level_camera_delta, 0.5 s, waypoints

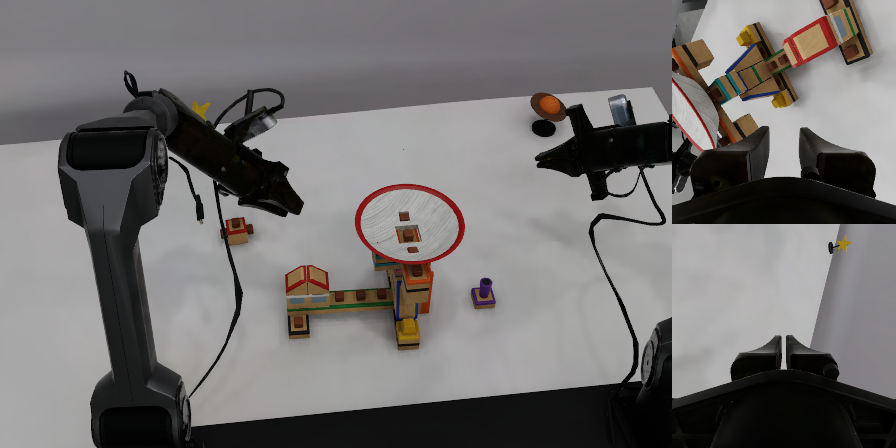R 318 879 949, -69 58 44, -35 -80 49, 4. L -71 867 842, 70 72 0, -65 63 42, 24. Camera 1047, 0 73 68, 100 0 0

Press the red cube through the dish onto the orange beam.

R500500500500500500499 L427563561549552522501
